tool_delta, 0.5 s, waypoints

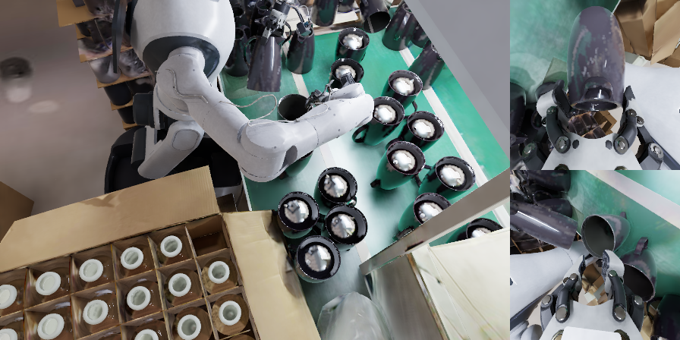R 195 878 686, -28 74 61, 49 65 -58, 29. L 52 855 941, -34 77 -54, -39 -64 -66, 91. Camera 1147, 0 89 45, 100 0 0

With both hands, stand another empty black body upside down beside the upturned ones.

R515489471554520520501 L570515445442530487460
